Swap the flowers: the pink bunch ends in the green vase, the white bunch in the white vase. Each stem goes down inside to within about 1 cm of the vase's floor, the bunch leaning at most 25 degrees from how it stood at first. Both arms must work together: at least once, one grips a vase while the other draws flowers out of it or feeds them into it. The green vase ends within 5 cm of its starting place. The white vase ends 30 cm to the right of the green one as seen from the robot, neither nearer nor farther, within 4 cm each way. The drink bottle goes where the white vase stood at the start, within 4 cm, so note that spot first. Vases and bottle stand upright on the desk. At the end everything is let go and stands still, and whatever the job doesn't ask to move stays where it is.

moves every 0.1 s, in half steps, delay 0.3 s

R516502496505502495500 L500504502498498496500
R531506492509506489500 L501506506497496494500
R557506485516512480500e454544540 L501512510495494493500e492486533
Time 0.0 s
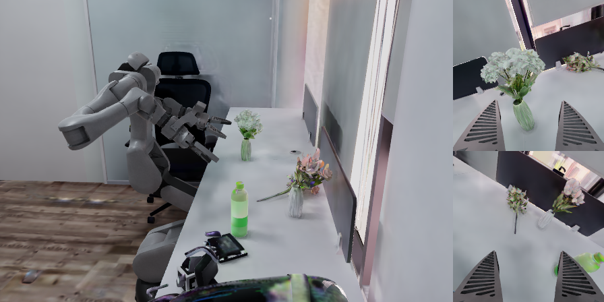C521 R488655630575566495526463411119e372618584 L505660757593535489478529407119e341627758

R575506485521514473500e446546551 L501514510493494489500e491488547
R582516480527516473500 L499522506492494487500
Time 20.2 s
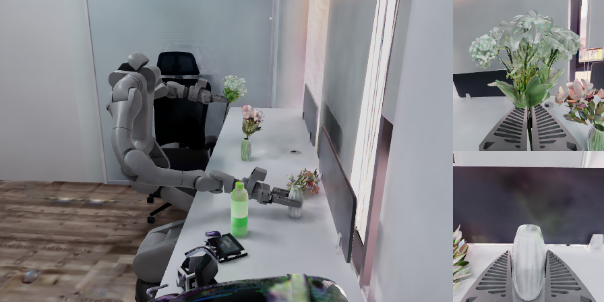C521 R574690610597521489489500401067e409652606 L509635819598520505503512401005e348631783

R500500500500500500494
R500500500500500500494
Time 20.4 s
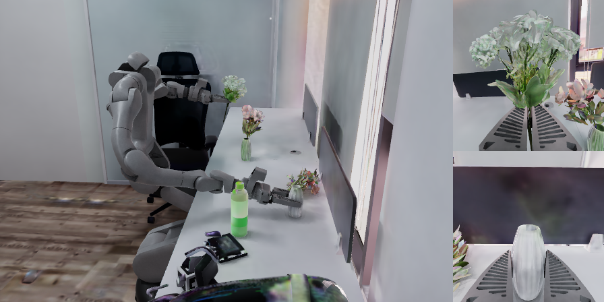C521 R574690609597521489488500401065e409652606 L509635819598520505503512401005e348631783

R500500500500500500504
hold
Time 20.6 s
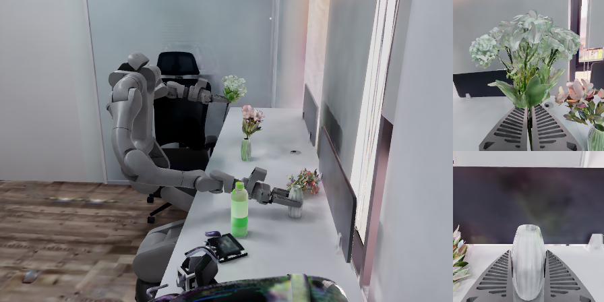C521 R574690609597521489488500401065e409652606 L509635819598520505503512401005e348631783

hold
R494478501 L491496479500504500495
R490456501 L483492458500508500495
R480426500 L471486427498512498495
R472406501 L461480404498516498495
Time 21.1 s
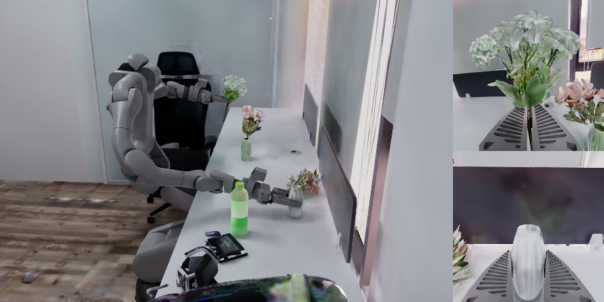C521 R574689610597521489488501401065e409652605 L509635818598520504502512401005e348631783

R462398519498494500500 L455480390498520498495e446426448
R454402534498490502500 L453480387498520498495e446408450
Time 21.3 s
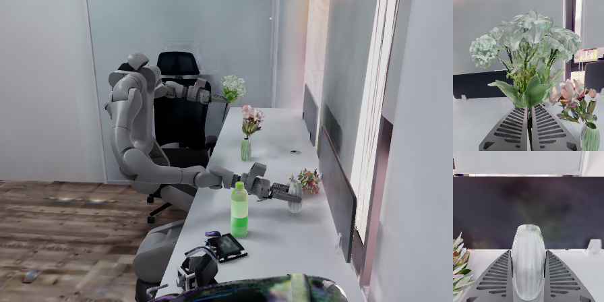C521 R573683609597520489488501401065e408650602 L507633813598520501498512401005e345629780

R444446569498480502500 L454484385498520498495
R435488600496472502500e451472476 L460486384498520498495
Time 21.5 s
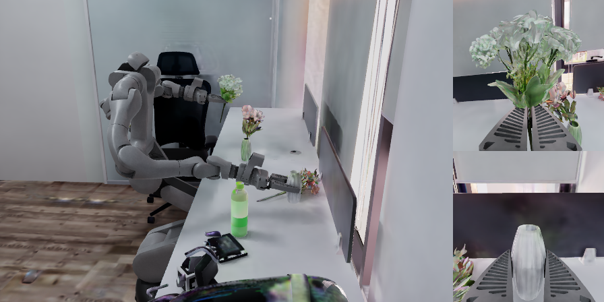C521 R571671610597520489488501401065e406646597 L503631802598519494492511401005e341624775

R433518615498468502500e452484487 L476488384500520498495e476430483
R433532619498466502500 L488490381500520498495e482434514
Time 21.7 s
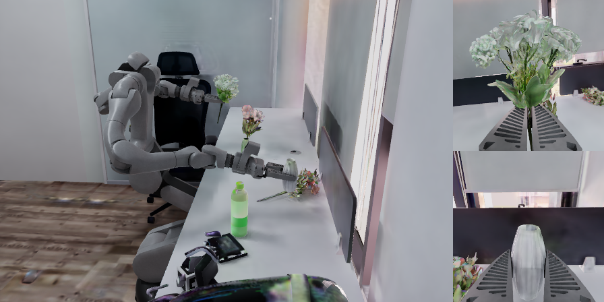C521 R566661614598520493493501400065e403641592 L499629790597518486484510402005e336616770

R437530614500468502500 L502500375502522500495
R439526614500468502500 L514500376500522500495
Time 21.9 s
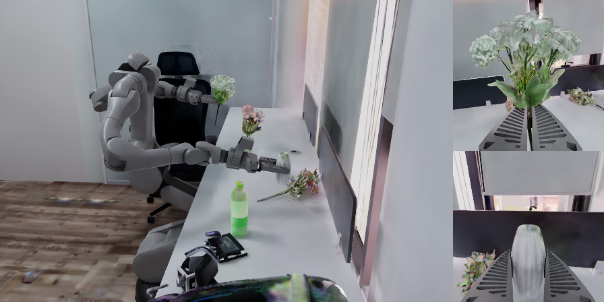C521 R561660625598520503503501400065e398638590 L496627777596516479477509403005e334610765

R439524616500466500500 L530502378500520498495e529530611
R439522616500466500500e477510509 L540506379500520498495e558550652
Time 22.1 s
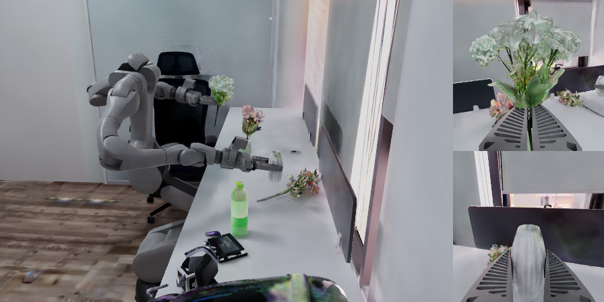C521 R554662637597520515515500401065e395636589 L495626765595515471470509405005e332605767

R439520614500468500500e480516514 L543512370502522498495
R437524614500468502500 L550508373502522496495
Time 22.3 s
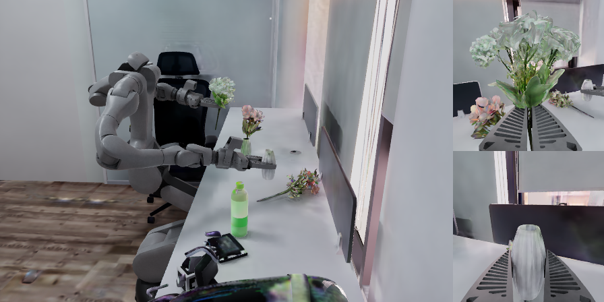C521 R548664648594521526527500404065e392635588 L497627753593515465464509407005e334608773

R437524616500468502500 L554504379502520496495
R441518614500468500500 L557504385501518494495
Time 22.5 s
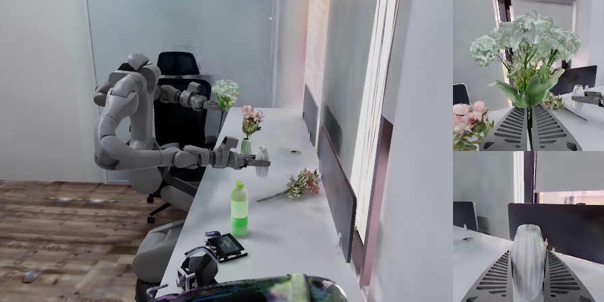C521 R543666660590520537538500408065e391636589 L502628741590515460458508410005e341614787

R448520607500470498500 L559500386501518494495
R455526598500472498500 L562502390501518494495
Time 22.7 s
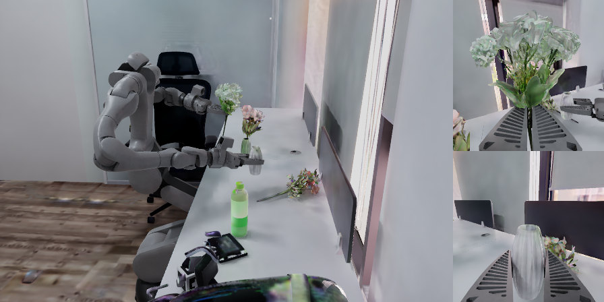C521 R536669672585521548549501413065e390637590 L507630728587514453452507413005e353627796

R473546562500482498500 L560498396501516494495
R490558531500490498500 L559498402501516494495
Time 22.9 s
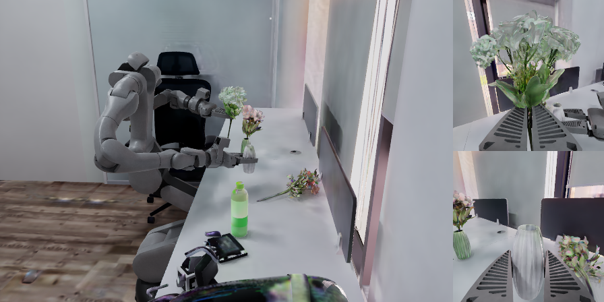C521 R530672684579521557558501419065e390639591 L512631715584513447446507416005e369640801

R497558512 L548496426501512494495
R502554504e492532535 L538496449501506494495
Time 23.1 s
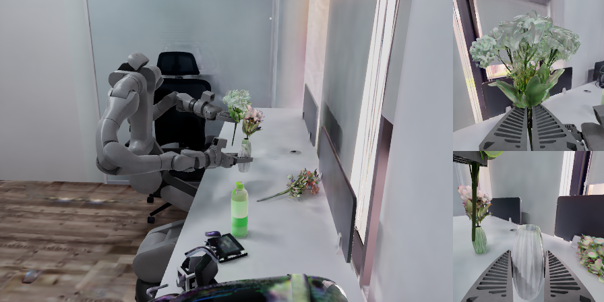C521 R525676693574521564566501424065e390642593 L517633703580513442441507420005e385649801

R502538502e491526529 L524496477
R498528502 L512494497
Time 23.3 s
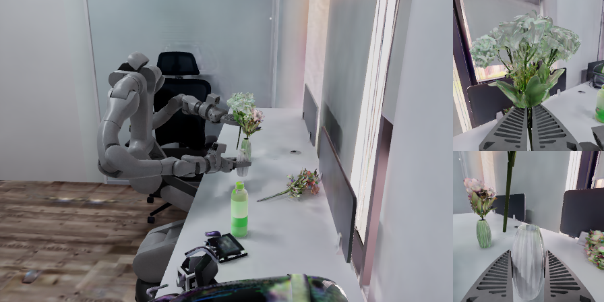C521 R524682695572522566568500426065e390645596 L522633694577512437436508423005e398654799

R498514502 L504496502
R496506504
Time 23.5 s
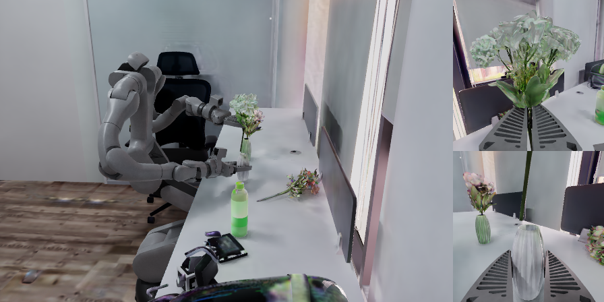C521 R524687695572521566568500427065e390648599 L524633689576511436435509425005e404655798

R495502505
R495502505
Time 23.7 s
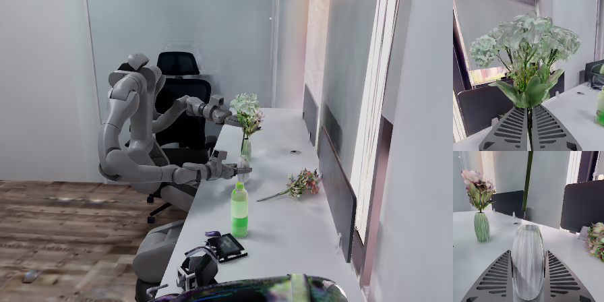C521 R525689695572521566568500426065e389649601 L525633689576510436435509425005e405656798

R495502505
R495502505
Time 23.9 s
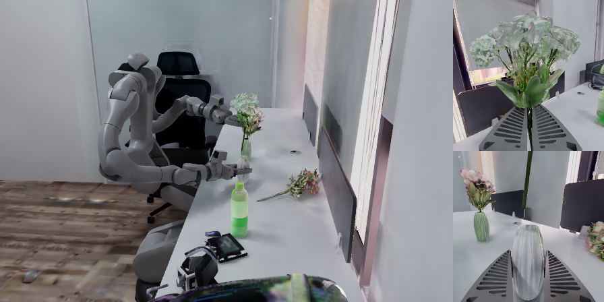C521 R525690695572521566568500426065e389649601 L525633689576510436435509425005e405656798

R496502502
hold
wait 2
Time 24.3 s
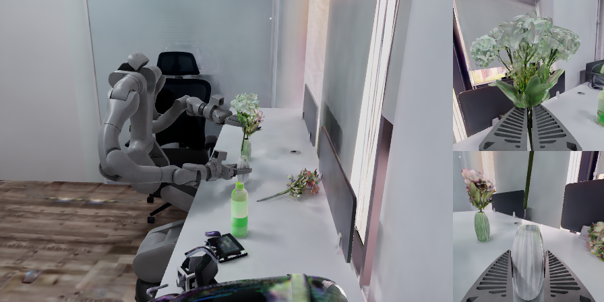C521 R525690695572521566568500426065e389649601 L525633689576510436435510425005e406656798

L500514500498500496495
L498528502497500492495
L492544501497502492495
L488546501497502494495
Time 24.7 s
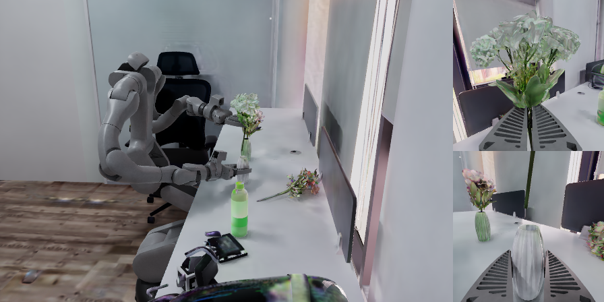C521 R524690695572521566568500427065e389649601 L526633689576509436435510424005e405655798

L488548501497502494495
L488548501497502494495
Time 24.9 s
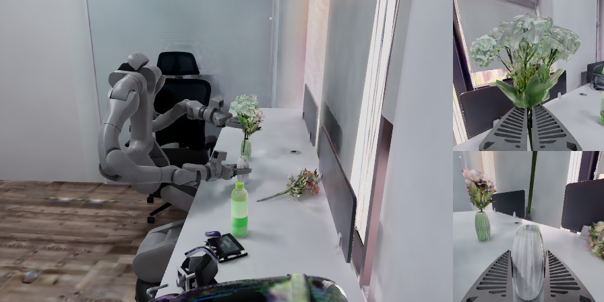C521 R524690695572521566568500427065e389649601 L526636689577506436436511424005e401654799

L490562501
L492576499500500498495
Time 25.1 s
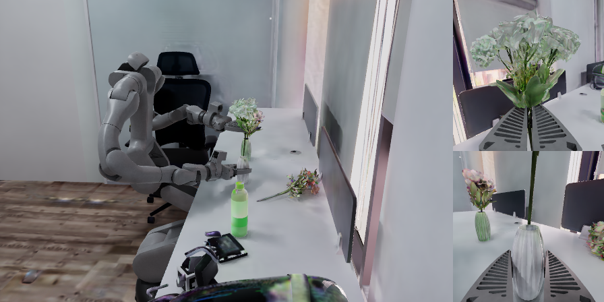C521 R524690695572521566568500427065e389649601 L525640690577503436436512424005e398653801

L494584499
L498584502
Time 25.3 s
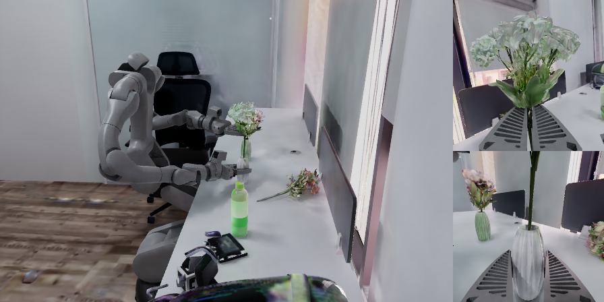C521 R524690695572521566568500427065e389649601 L524645690576501435436513424005e396652801

L500572502
L500560500
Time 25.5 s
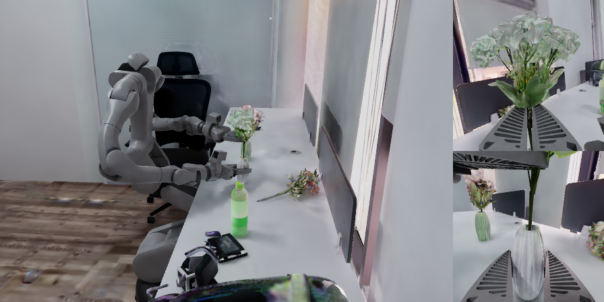C521 R524690695572521566568500427065e389649601 L524653690576501435436514425005e394652801

L500540500
L500528502
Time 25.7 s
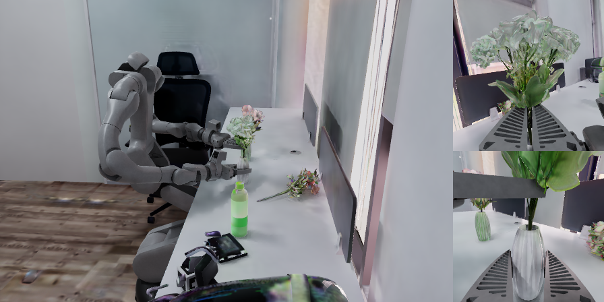C521 R524690695572521566568500427065e389649601 L524662690576501435436514424005e394652800

L500512500
hold
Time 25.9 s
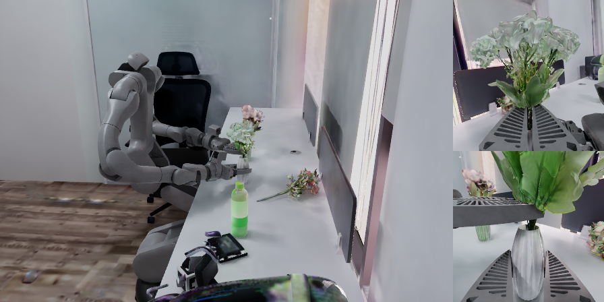C521 R524690695572521566568500427065e389649601 L524667690576501435436513424005e394653799

hold
hold
